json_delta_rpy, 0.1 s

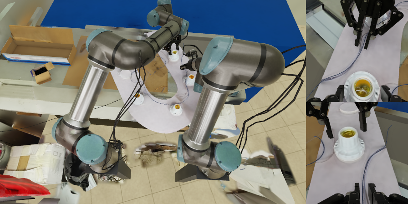R 607 -159 35, 56 24 -79, 40 -92 0, 18. L 698 -84 67, -33 -29 -90, -67 74 1, 65. Camera -144 39 942, 46 0 -89, 5 -100 2

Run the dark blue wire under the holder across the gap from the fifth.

{"right": {"position": {"x": 0.1, "y": 0.2, "z": -0.7}}, "left": {"position": {"x": 0.1, "y": -0.2, "z": -1.0}, "grip": 0.75}}
